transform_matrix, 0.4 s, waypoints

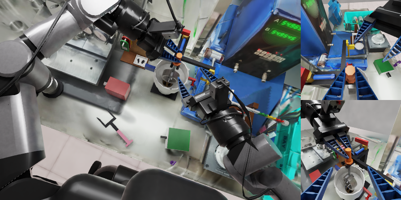R 431 -32 308, 69 67 -27, 70 -72 1, 77. L 482 25 298, -2 -87 -50, -100 2 0, 18. Camera 159 44 882, 26 3 -96, 33 -94 6
right matrix: 0.188 0.697 0.692 0.431 0.190 -0.717 0.670 -0.032 0.964 0.006 -0.267 0.308; gripper: 0.077
left matrix: -0.010 -1.000 -0.016 0.482 -0.498 0.019 -0.867 0.025 0.867 -0.001 -0.498 0.298; gripper: 0.018

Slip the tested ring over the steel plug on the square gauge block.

right matrix: 0.149 0.686 0.712 0.415 0.148 -0.728 0.670 -0.041 0.978 0.006 -0.211 0.289; gripper: 0.090
left matrix: -0.013 -1.000 -0.016 0.477 -0.499 0.021 -0.867 0.025 0.867 -0.003 -0.499 0.307; gripper: 0.000
